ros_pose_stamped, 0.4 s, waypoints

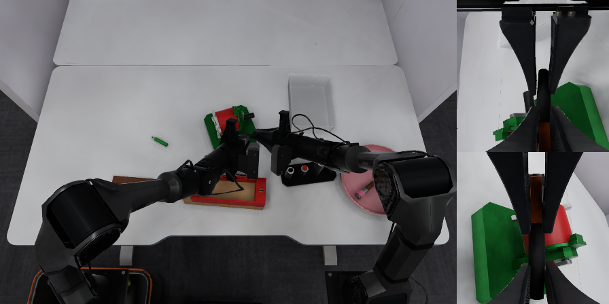R 388 -83 110, 46 80 -38, 62 2 79, 11. L 362 -45 130, 68 -48 -55, -62 0 -78, 8. Camera -4 -4 876, 41 0 -91, 0 -100 0
right_pose: {position: {x: 0.3884, y: -0.0835, z: 0.1102}, orientation: {x: -0.424, y: -0.715, z: -0.555, w: 0.009}}
right_gripper: {position: 0.0114}
left_pose: {position: {x: 0.3623, y: -0.0449, z: 0.1303}, orientation: {x: -0.540, y: 0.694, z: -0.455, w: 0.139}}
left_gripper: {position: 0.0081}

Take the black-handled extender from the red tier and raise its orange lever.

right_pose: {position: {x: 0.3889, y: -0.0841, z: 0.1103}, orientation: {x: -0.425, y: -0.715, z: -0.555, w: 0.008}}
right_gripper: {position: 0.0000}
left_pose: {position: {x: 0.3579, y: -0.0448, z: 0.1330}, orientation: {x: -0.496, y: 0.704, z: -0.503, w: 0.077}}
left_gripper: {position: 0.0042}
